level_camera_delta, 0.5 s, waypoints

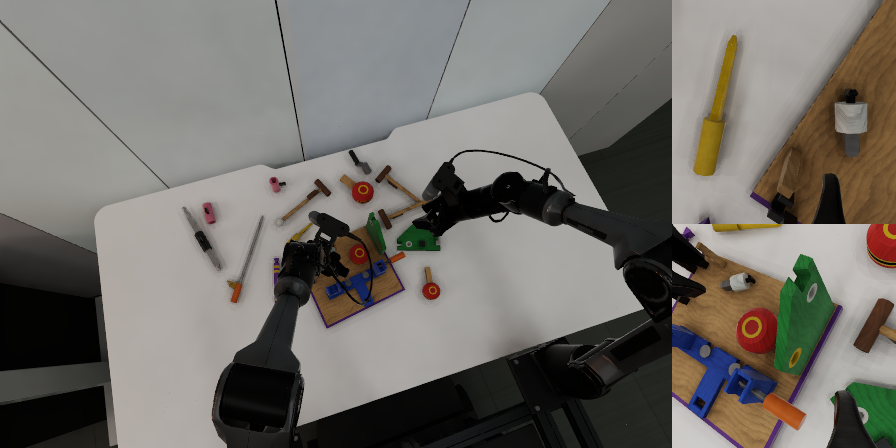R 198 766 266, -57 82 9, 54 29 79, 46. L -27 846 188, 13 97 22, 88 -1 -47, 32. Camera 916, 0 95 31, 100 0 0

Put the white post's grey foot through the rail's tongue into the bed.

R500500500500500500499 L501508503500500500499
